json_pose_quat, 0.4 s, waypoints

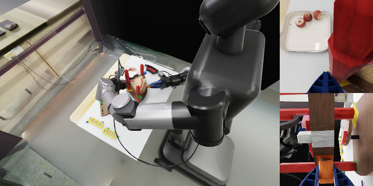R 296 -81 98, 76 65 0, 0 0 -100, 19. L 474 -5 134, 5 -74 -67, -100 -7 0, 0. Camera 104 436 910, 24 -45 -86, -88 -47 0
{"right": {"position": [0.296, -0.081, 0.098], "rotation": [0.644, -0.642, 0.296, -0.293], "gripper": 0.019}, "left": {"position": [0.474, -0.005, 0.134], "rotation": [0.277, 0.666, -0.625, 0.298], "gripper": 0.000}}

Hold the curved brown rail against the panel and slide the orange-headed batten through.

{"right": {"position": [0.305, -0.077, 0.098], "rotation": [0.644, -0.643, 0.294, -0.292], "gripper": 0.000}, "left": {"position": [0.475, -0.005, 0.134], "rotation": [0.277, 0.667, -0.624, 0.297]}}
